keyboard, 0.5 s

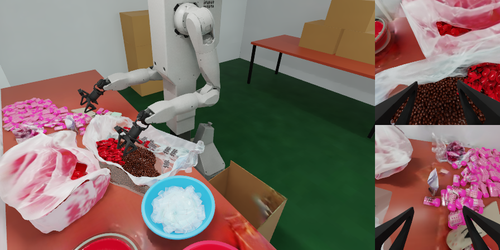R -711 776 1344, -69 65 -33, -55 -16 82, 89. L -343 777 900, -57 66 -50, -60 8 79, 72. Base. Camera 967, 0 56 83, 100 0 0

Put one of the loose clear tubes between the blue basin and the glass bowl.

L> d107 f29 w73 i6 q11 l2 x16
